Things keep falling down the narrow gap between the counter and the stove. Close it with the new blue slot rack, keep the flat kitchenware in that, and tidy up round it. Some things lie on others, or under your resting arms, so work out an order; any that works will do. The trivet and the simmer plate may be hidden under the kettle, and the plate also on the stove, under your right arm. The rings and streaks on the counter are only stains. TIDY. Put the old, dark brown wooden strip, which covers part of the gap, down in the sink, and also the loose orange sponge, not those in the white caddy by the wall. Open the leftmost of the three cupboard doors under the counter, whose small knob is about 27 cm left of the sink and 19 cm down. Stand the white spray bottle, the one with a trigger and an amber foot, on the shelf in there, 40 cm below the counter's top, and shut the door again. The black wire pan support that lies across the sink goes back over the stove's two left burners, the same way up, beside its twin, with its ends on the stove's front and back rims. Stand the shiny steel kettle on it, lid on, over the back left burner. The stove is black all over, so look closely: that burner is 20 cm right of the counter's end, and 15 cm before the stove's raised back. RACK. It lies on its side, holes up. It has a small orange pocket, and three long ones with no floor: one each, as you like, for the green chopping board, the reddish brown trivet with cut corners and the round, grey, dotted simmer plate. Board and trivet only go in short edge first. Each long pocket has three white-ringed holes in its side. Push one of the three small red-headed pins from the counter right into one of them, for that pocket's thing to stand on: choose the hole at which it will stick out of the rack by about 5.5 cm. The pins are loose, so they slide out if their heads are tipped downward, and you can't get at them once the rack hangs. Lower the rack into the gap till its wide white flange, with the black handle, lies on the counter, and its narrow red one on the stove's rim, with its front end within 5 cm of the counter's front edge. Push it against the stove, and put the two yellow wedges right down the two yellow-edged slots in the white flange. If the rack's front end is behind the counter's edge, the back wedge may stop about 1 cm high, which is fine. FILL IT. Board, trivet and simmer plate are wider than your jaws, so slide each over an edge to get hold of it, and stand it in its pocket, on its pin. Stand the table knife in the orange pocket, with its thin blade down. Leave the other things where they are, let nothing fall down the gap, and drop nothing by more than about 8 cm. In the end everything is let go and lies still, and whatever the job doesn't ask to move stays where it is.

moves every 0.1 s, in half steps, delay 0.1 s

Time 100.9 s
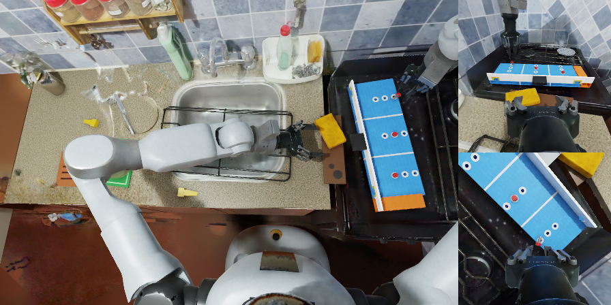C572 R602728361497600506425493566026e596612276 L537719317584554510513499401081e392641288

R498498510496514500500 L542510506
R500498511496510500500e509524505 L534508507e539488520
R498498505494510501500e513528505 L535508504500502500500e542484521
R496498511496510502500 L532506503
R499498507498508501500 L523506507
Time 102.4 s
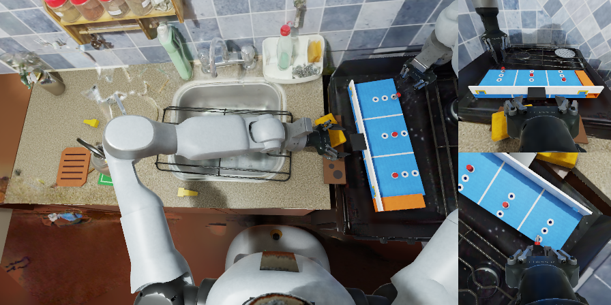C572 R601728362498600498438500578026e596622281 L554722318584554507509500400081e411638297

hold
hold
hold
hold
hold
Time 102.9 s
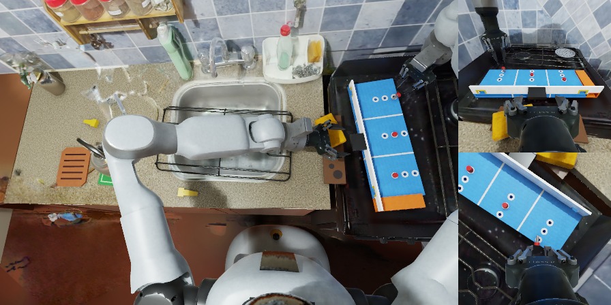C572 R601728362497600498438500578026e597622280 L554722318584554507509500400081e411638297

hold
hold
R502520499500506500500
R503536497500512500500
R500532496498510501500
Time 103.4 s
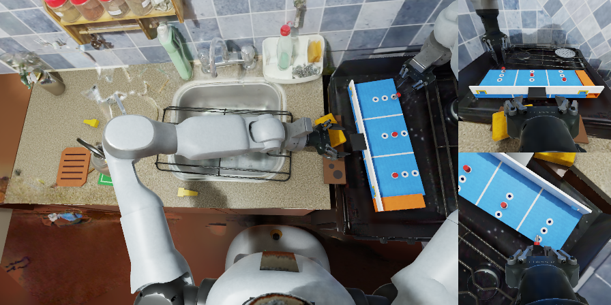C572 R601731362497600499442500581026e597624281 L554722318584554507509500400081e411638297

R498522496
R500518500e512518497
R496518502e514518496
R494518501
R497508499501500502473
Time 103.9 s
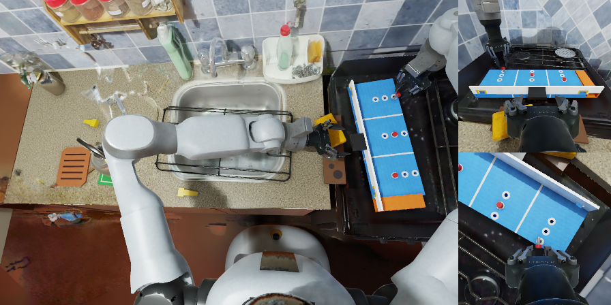C572 R601737362497600498443500582026e598628281 L554722318584554507509500400081e411638297

R498502501500500500473
R498500501500500500484
R496500502500500500487
R496500502500500500487
R496500502500500500487
R496484502
R498468501
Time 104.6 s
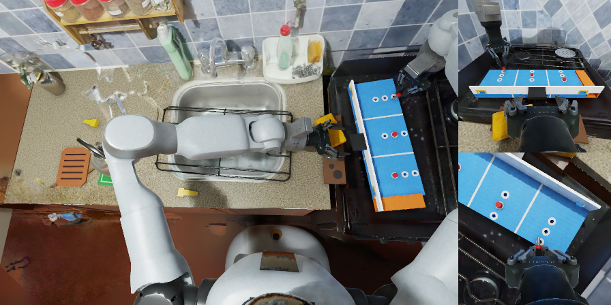C572 R601736361497600497444501583014e598628281 L554722318584554507509500400081e411638297

R499472503
R498490501
hold
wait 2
R494500492500516500490 L523518503
R487500486500532500490 L546538506
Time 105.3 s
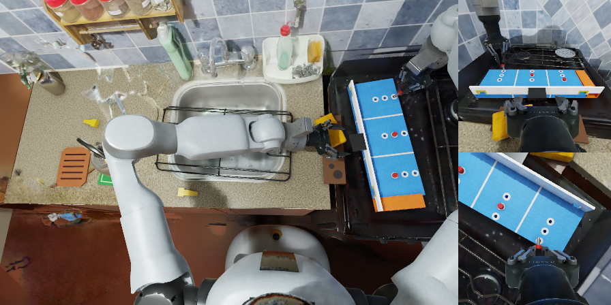C572 R601733362497600498448500585014e599626280 L556723319584554508509500400081e414639298

R485498480500536500490 L553546505501500497500
R485500480500534500490 L547540512
R492500486500520500490 L526526508
R490500487500520500490 L520516506e528500505
R487498486501532502490 L522514506e533498505
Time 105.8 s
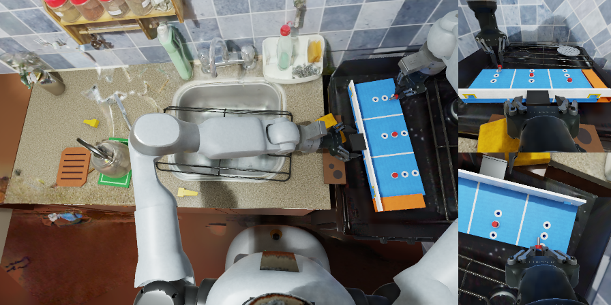C572 R597733358497600499473500596014e602623277 L566731320585553508509500400081e423645301

R484498483501536502490 L516510502500500500460
R486500482500536500490 L502504504500500500460
R483500481500536500490 L498504501500500500460
R485500480500536500490 L499502498500500500460
R493500488500520500490 L499502498500500500460
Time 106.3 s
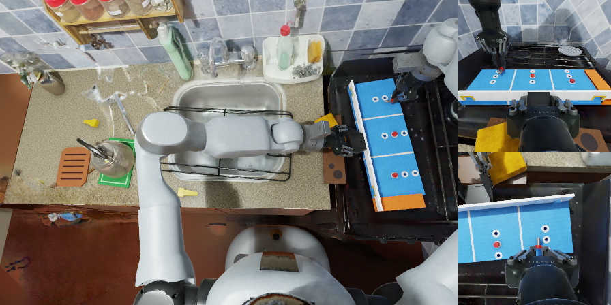C572 R593733354497600501508499600014e605621273 L568732320585553508509500400056e427644301

R492500491500516500490e515504489 L499502498500500500460
R492500491500524500490e516506486 Le506492499
R486502489501522502490 Le507490501
R488502488500520500490
R488498488500522500490
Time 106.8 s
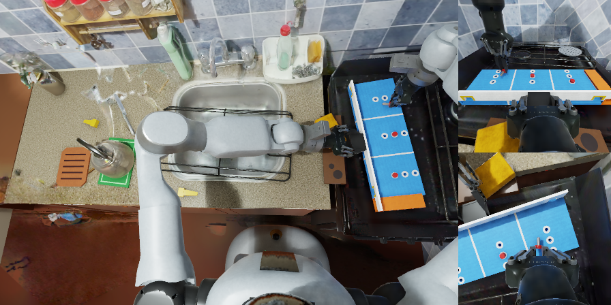C572 R591733351497600501527499596014e607621271 L568732320585553508509501400056e427643301

R487498490500524500490
R492498492500514500490
R495498498
hold
hold
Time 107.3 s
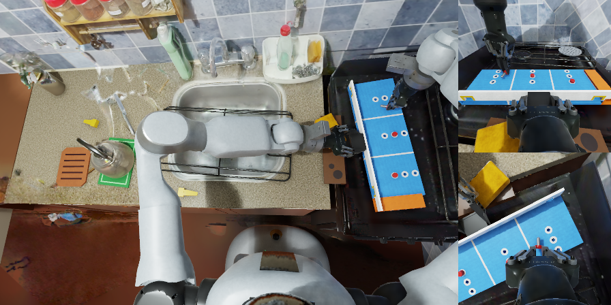C572 R590733349497600502537499593014e608620270 L568732320585553508509501400056e427643301

hold
R498502501502488499490
R498504501502476499490
R498506496502472499490
R498508496499474498490
R498510496499484498490
R502514499
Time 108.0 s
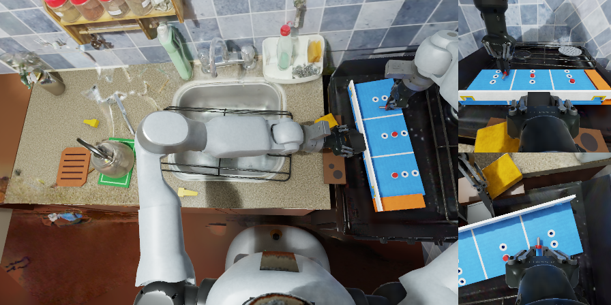C572 R589734350498600503517498598014e608620270 L568732320585553508509501400056e427643301

R502510499500500500514
R501506497500500500513
R502502499500500500510
hold
hold
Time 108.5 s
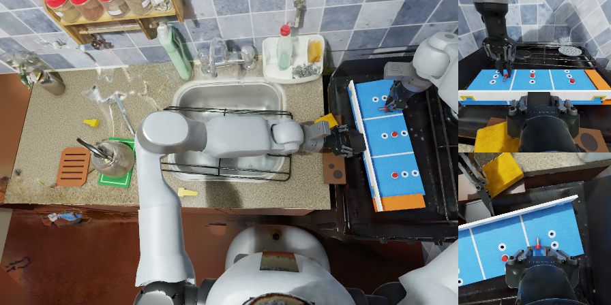C572 R589736349498600503517498599025e609621269 L568732320585553508509501400056e427643301

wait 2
R502500499501500513500
R504498498503500527500
R511496500505502531500
R508494503506502533500
R505494502506502533500
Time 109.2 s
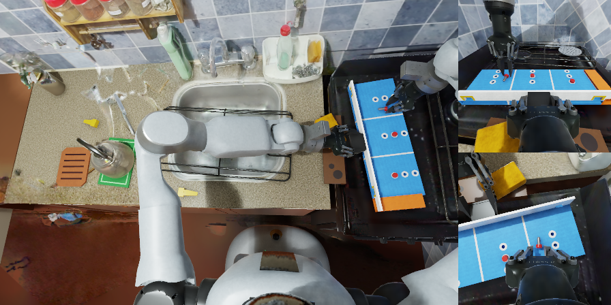C572 R588735349476597505516499599025e614625265 L568732320585553508509501400056e427643301

R510496502505502531500
R508494503503502531500
R508494503505502531500
R512496503505502531500e519548487
R512496501506502533500e515552494
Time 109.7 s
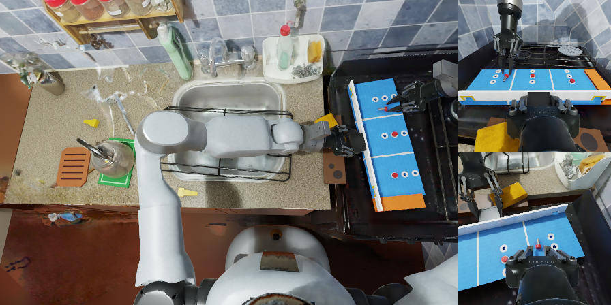C572 R589733349449585508516500599025e619634261 L568732320585553508509501400056e427643301

R509500505504502518500
R510504502
R497498503
R496498502
hold
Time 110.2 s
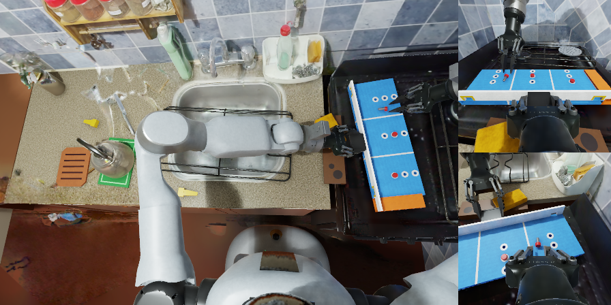C572 R590733349442581510517500599025e621639261 L568732320585553508509501400056e427643301

hold
R492506501500496500500
R489514500500494500500
R489520500
R490518502
R495510502500500500475
R498504501500500500475
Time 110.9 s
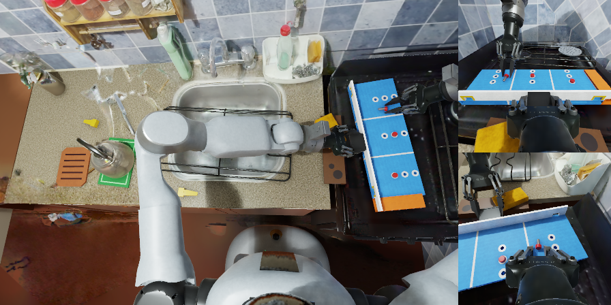C572 R588736349442581508514500599015e620640263 L568732320585553508509501400056e427643301

R500500500500500500485
R500500500500500500487
R500500500500500500487
R500500500500500500487
R500472500
R500444500
R501456502
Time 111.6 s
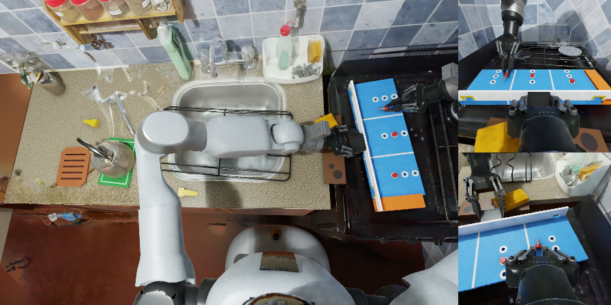C572 R588731349442581508514500599014e620639262 L568732320585553508509501400056e427643301

R501486502
hold
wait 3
R504500500506488493490
R509500505512476484490
R503494512515472480490
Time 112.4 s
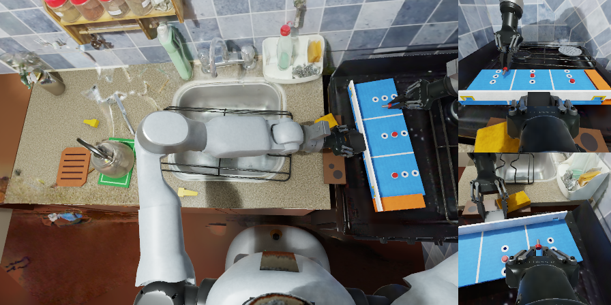C572 R590730350446584507505495600014e619636262 L568732320585553508509501400056e427643301

R499492512513472481490
R500494511513472481490
R500496511515472480490
R500494509515472480490
R500494509513470481490
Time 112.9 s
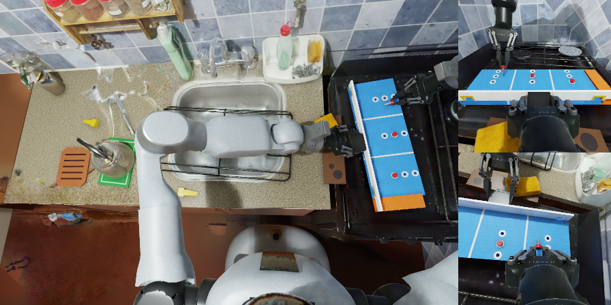C572 R592729352463593507475483595014e617630264 L568732320585553508509501400056e427643301

R500494509513470481490
R500496509513472479490
R500496509513472481490
R498494510513470481490
R501494506513472481490
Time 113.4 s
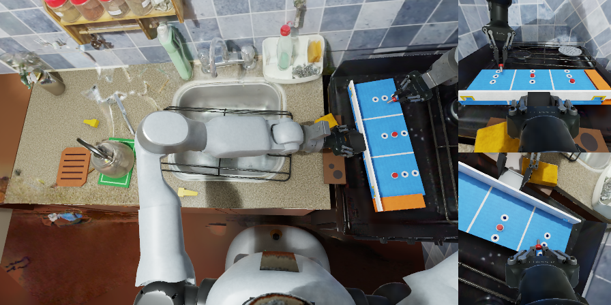C572 R594729355478597511451479584014e616627263 L568732320585553508509501400056e427643301

R497494508515472480490e508494488
R499496507513470481490e510500487
R494496507514472483490
R497496508514472483490
R498496505513472481490
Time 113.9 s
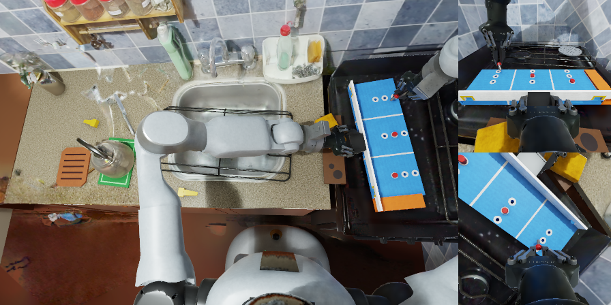C572 R595728358492598520427481565014e618625261 L568732320585553508509501400056e427643301

R502496505513472481490
R500496504512472482490
R502498504512472482490
R500498504513470481490
R500498504513472481490
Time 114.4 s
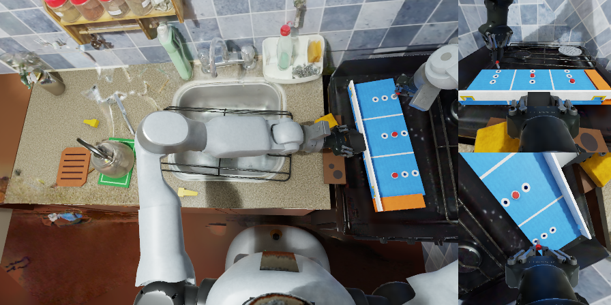C572 R598728361505595532410491542014e619623258 L568732320585553508509501400056e427643301

R500498504513472481490
R500498504512472482490
R500498504512472484490
R499504503509484490490
R496514495503494497490
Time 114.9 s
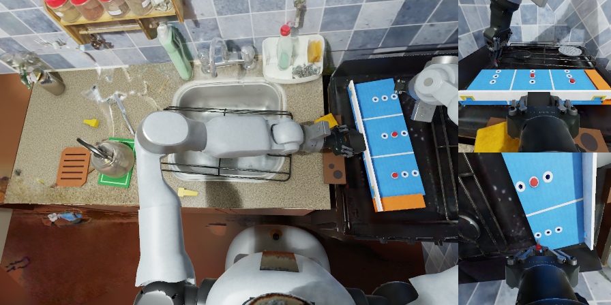C572 R599727363511589544402502520014e621623255 L568732320585553508509501400056e427643301

R497516499
R498518496
R499514498
R500508500
hold
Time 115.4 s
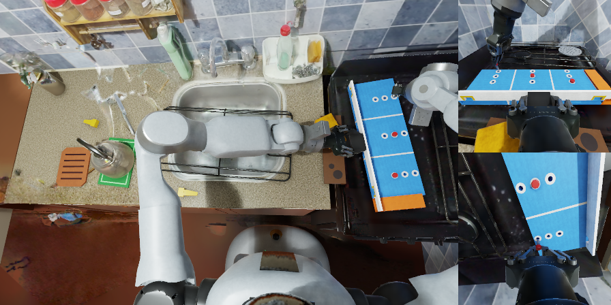C572 R598730362511589544402502519014e621624255 L568732320585553508509501400056e427643301

hold
hold
R502504504502498499490
R502510504504500498490
R502512499
R498510496
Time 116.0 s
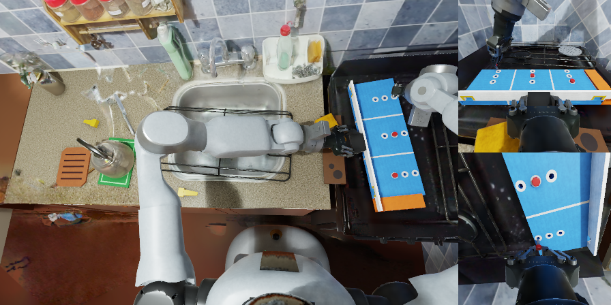C572 R599732363512588546402503519014e621625255 L568732320585553508509501400056e427643301

R497506499
R498504501
R499502503
R502502504
hold
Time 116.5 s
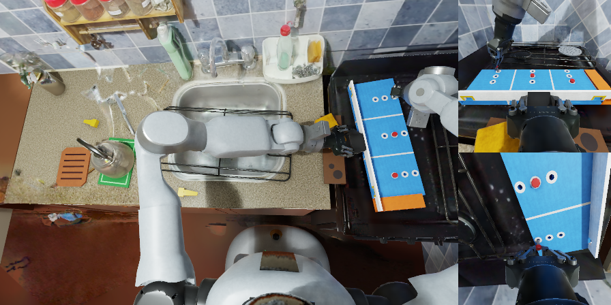C572 R599733363511588546402503519014e622626255 L568732320585553508509501400056e427643301

R501502502
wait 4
R500502500504500498490
R500502500507498497490
R500504496512498497490
R500504496516500497490
R501506493519500498490
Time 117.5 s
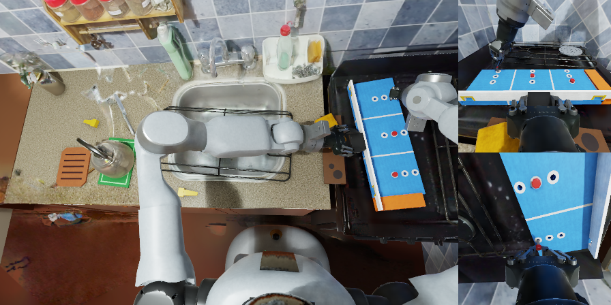C572 R598733364513584553402504518014e623627253 L568732321585553509510501400056e427643301

R501506493519500498490
R501508493518500496490 L500500496
R503510492518500496490 L500500496
R503510492508500499490 L499500494
R505512491 L501500493
